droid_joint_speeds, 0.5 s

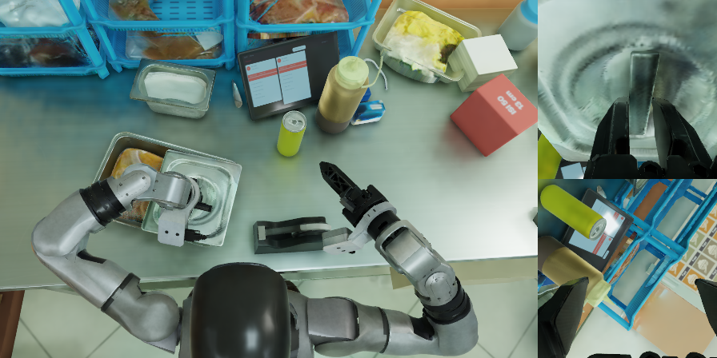R joints 9 -81 -67 -41 9 -13 60, 226 -148 260, 81 45 -37, 5 58 81, 80. L joints -108 74 -82 -18 0 -47 -77, 240 102 98, 24 -6 -97, 25 97 0, 16. Camera -5 5 862, 35 -7 -93, -1 -100 7

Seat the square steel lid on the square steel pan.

[0.00, 0.00, 0.00, 0.00, 0.00, 0.00, 0.00, 0.00, -0.05, 0.01, -0.10, -0.03, 0.06, 0.02, 0.09, 1.00]
